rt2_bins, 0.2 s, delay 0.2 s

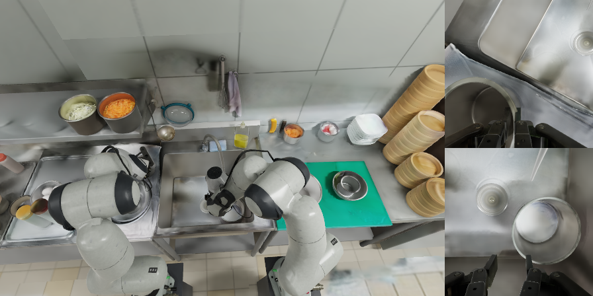R 382 -3 277, -1 -4 -100, 1 -100 4, 40. L 545 383 394, 28 -14 -95, -85 -49 -18, 10. Camera -100 -7 1540, 56 -3 -83, -6 -100 -1

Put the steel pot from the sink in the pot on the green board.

0 128 128 118 128 128 128 140 128 128 128 128 128 128 255
